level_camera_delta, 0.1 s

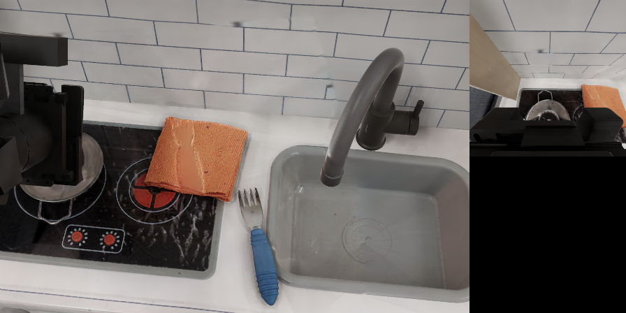R -200 545 359, 7 69 72, 100 0 -10, 40. Camera 586, 0 83 56, 100 0 0

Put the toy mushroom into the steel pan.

R501509499500500500460
